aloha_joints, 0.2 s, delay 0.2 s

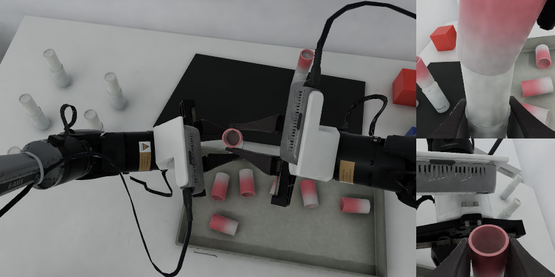R joints 15 101 -63 -91 -59 30, 348 -11 206, 20 93 -32, 87 -2 49, 24. L joints -19 113 -57 67 -56 -23, 379 -4 125, 34 -90 -26, -92 -28 -26, 23. Camera 91 -12 681, 47 8 -88, 17 -99 0
[-0.338, 1.974, -0.988, 1.162, -0.981, -0.394, 0.26, 0.265, 1.769, -1.105, -1.595, -1.034, 0.516, 0.26]

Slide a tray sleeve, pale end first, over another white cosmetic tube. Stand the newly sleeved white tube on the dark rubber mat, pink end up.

[-0.336, 1.977, -0.993, 1.180, -0.992, -0.398, 0.12, 0.263, 1.795, -1.068, -1.539, -1.007, 0.670, 0.15]
